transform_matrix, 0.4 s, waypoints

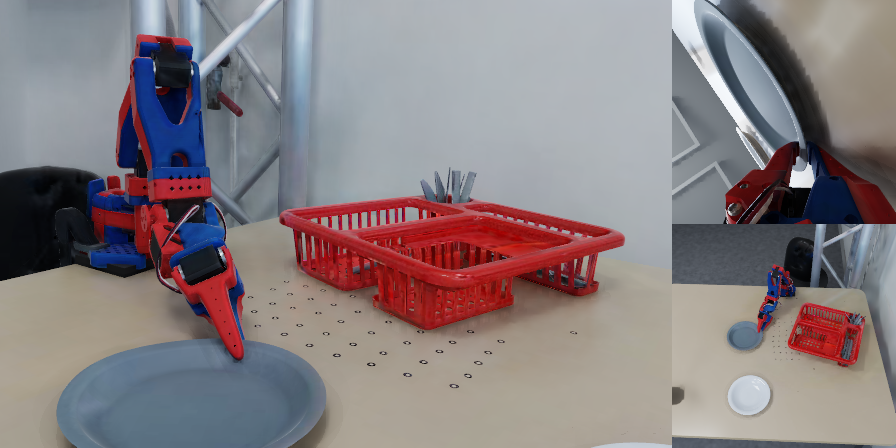R 245 -147 23, 76 -44 -47, -14 60 -79, 3. Camera 511 -480 219, -47 85 -23, 87 49 5
matrix: -0.632 -0.141 0.762 0.245 -0.667 0.600 -0.442 -0.147 -0.396 -0.787 -0.473 0.023; gripper: 0.003

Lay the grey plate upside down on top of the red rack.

matrix: -0.610 -0.083 0.788 0.244 -0.678 0.569 -0.465 -0.146 -0.410 -0.818 -0.404 0.104; gripper: 0.000
